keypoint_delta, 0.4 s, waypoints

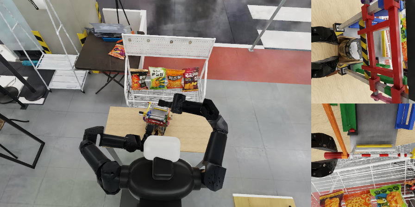R 179 1250 714, 4 90 44, 22 -44 87, 18. L 20 1309 528, 26 71 65, 93 -1 -36, 31. Camera 1408, 2 85 52, 100 -3 0

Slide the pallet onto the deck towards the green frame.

R500500500505492516497507485 L504500513496500500504500497
